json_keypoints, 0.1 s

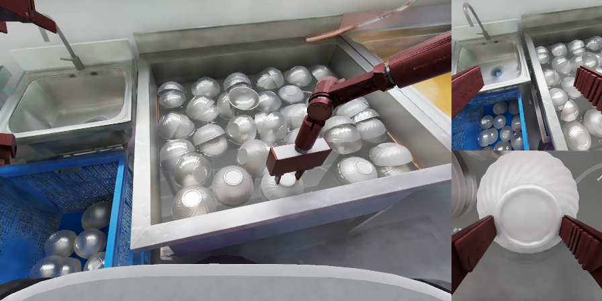R 415 -200 -32, 0 0 -100, 24 -97 0, 64. L 519 405 387, 74 0 -68, 0 -100 1, 92. Base. Camera 63 5 582, 60 0 -80, 0 -100 1
{"right": {"points": [414.5, -199.7, 87.9, 404.9, -158.6, -32.0, 424.7, -240.4, -32.1]}, "left": {"points": [430.1, 405.4, 468.4, 518.7, 349.0, 387.7, 518.4, 461.0, 386.9]}, "base": [0.0, 0.0, 0.000]}

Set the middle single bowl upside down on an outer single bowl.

{"right": {"points": [412.5, -203.0, 62.5, 403.7, -169.0, -57.5, 420.3, -237.4, -57.5]}, "left": {"points": [430.3, 405.2, 468.4, 518.8, 348.8, 387.7, 518.6, 460.8, 386.9]}}
